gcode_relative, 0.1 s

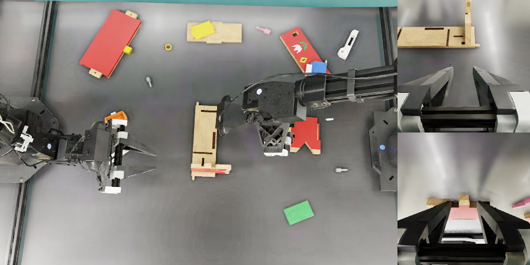R 43 -176 20, -3 -49 -87, 100 -6 0, 33. L -48 136 59, -1 -91 -41, -100 1 0, 25. Camera -173 14 812, 25 2 -97, 3 -100 -1

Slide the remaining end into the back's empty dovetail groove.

T1 G91 G1 X0.0 Y0.0 Z0.0 A0.0 B0.0 C0.0 S34.2
T2 G91 G1 X0.0 Y0.0 Z0.0 A0.0 B0.0 C0.0 S24.3
